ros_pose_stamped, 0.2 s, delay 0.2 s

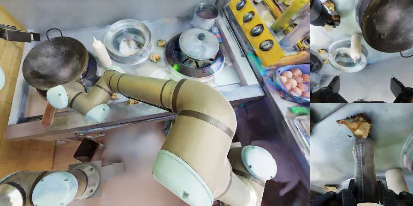R 487 213 119, 63 -32 -71, 46 89 0, 41. L 498 380 427, 60 -30 -74, 45 89 0, 88. Camera 74 12 774, 35 -5 -94, -13 -99 0
right_pose: {position: {x: 0.4869, y: 0.2133, z: 0.1188}, orientation: {x: 0.216, y: 0.899, z: -0.091, w: 0.369}}
right_gripper: {position: 0.0410}
left_pose: {position: {x: 0.4983, y: 0.3801, z: 0.4269}, orientation: {x: 0.218, y: 0.907, z: -0.084, w: 0.349}}
left_gripper: {position: 0.0876}

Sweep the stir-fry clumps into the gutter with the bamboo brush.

right_pose: {position: {x: 0.4622, y: 0.2149, z: 0.1218}, orientation: {x: 0.215, y: 0.900, z: -0.090, w: 0.369}}
right_gripper: {position: 0.0009}
left_pose: {position: {x: 0.4983, y: 0.3802, z: 0.4270}, orientation: {x: 0.218, y: 0.908, z: -0.084, w: 0.349}}
